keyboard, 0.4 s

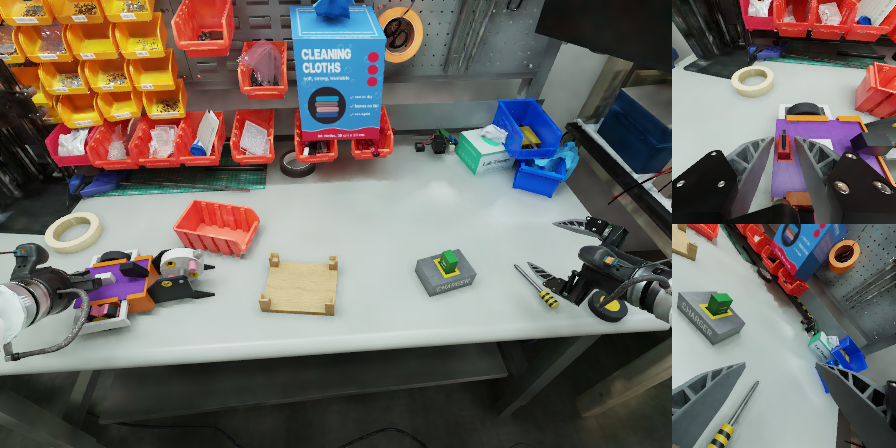R 400 532 445, -40 42 82, 52 -63 58, 84. L -485 582 404, -15 67 73, 98 0 21, 24. Camera 658, 0 73 69, 100 0 0

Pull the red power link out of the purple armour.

L> f1 w2 x1
